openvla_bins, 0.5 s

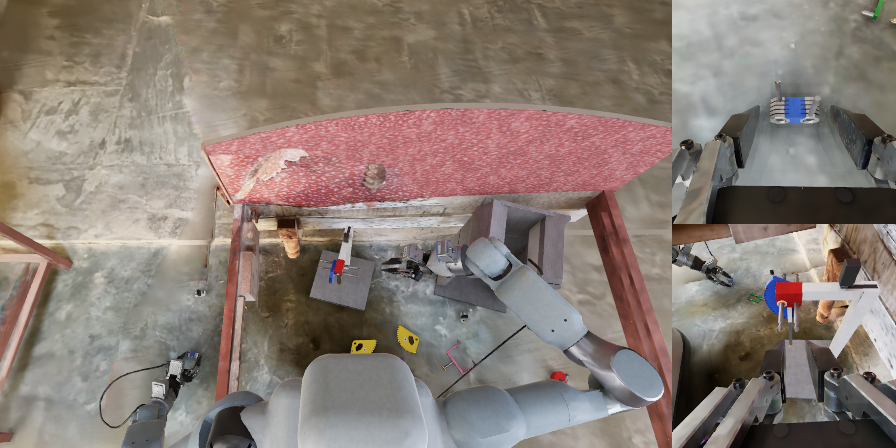R 140 123 1130, -75 15 64, 17 -90 40, 18. L -533 491 1463, 11 -35 93, 99 15 -6, 61. Camera 1549, 0 -40 -91

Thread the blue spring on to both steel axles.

128 128 128 128 128 128 48 128 128 128 127 129 128 0
